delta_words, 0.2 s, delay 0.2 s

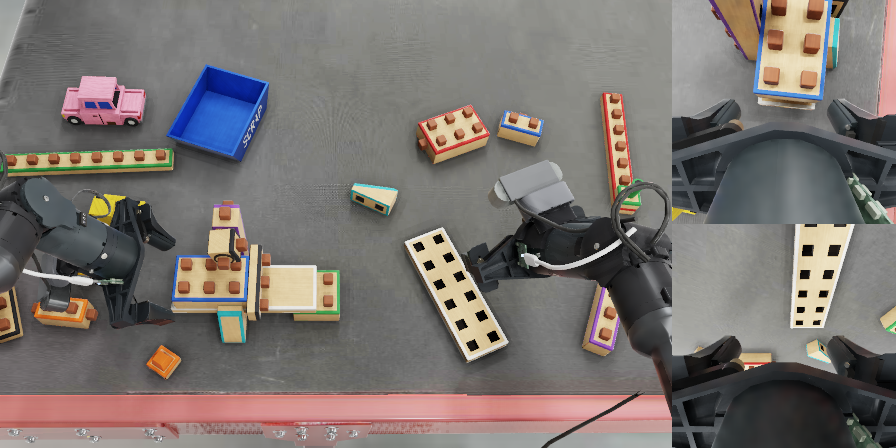R 239 709 344, -20 87 45, -92 0 -40, 83. L -200 774 323, 46 89 5, 11 0 -99, 84. Camera 840, 3 88 47, 100 -3 0

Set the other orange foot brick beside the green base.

R right 0 open 2 L left 37 up 6 near 50 tipaway 1 cw 1 tipleft 11 close 3
